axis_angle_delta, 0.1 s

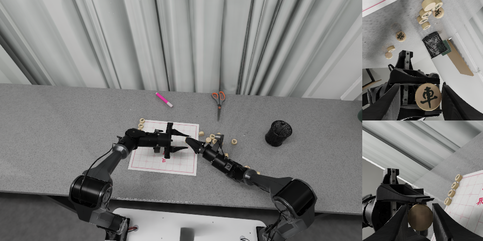R 310 30 140, 52 85 7, 48 -22 -85, 25. L 306 51 135, 17 -92 -35, 86 -4 51, 41. Camera -116 43 905, 56 3 -82, 6 -100 0

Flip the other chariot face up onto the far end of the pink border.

right rotation: 0.92 0.32 -0.25 0.1; gripper: 1.8
left position: 0.5 0.0 0.3; rotation: 0.24 -0.83 0.50 1.3; gripper: 4.1
